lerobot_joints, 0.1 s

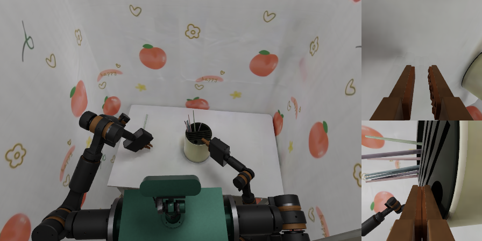R joints 96 -102 62 127 13 -59 -107, 421 -152 206, 74 65 -16, -12 -11 -99, 0. L joints -40 115 -98 94 -74 35 16, 479 155 50, 9 -50 -86, 34 -80 50, 11. Camera -144 -33 1207, 57 0 -82, -2 -100 -2
{"right_j1.pos": 95.6, "right_j2.pos": -101.8, "right_j3.pos": 62.4, "right_j4.pos": 126.6, "right_j5.pos": 13.1, "right_j6.pos": -59.0, "right_j7.pos": -106.9, "right_grip.pos": 0, "left_j1.pos": -39.8, "left_j2.pos": 115.5, "left_j3.pos": -98.5, "left_j4.pos": 94.2, "left_j5.pos": -73.7, "left_j6.pos": 34.8, "left_j7.pos": 15.9, "left_grip.pos": 15}

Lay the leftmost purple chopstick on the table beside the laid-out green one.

{"right_j1.pos": 95.6, "right_j2.pos": -101.8, "right_j3.pos": 62.4, "right_j4.pos": 126.6, "right_j5.pos": 13.2, "right_j6.pos": -59.1, "right_j7.pos": -106.8, "right_grip.pos": 0, "left_j1.pos": -39.6, "left_j2.pos": 115.1, "left_j3.pos": -98.9, "left_j4.pos": 93.3, "left_j5.pos": -84.2, "left_j6.pos": 44.2, "left_j7.pos": 4.6, "left_grip.pos": 15}
